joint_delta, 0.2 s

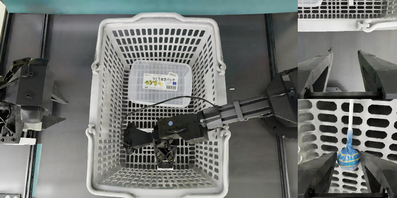R joints 13 27 2 15 59 5, -150 -34 33, -22 -1 -98, 98 2 -22, 24. L joints -23 -27 11 10 84 -23, -76 197 334, 0 -42 -91, -100 -2 0, 32. Camera -161 -7 795, 24 4 -97, 3 -100 -3

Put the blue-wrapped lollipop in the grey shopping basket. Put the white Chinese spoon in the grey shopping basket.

R503519507506488498518 L500500500500500500501
